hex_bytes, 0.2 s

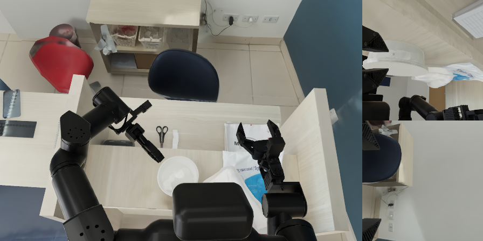R 295 1028 469, -12 24 96, 99 3 12, 103. L -60 1116 342, 70 31 -65, 23 -95 -20, 28. Camera 1432, 2 91 41, 100 -2 0

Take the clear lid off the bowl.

80080080080080080000080C7FB8637AF80180CCC1
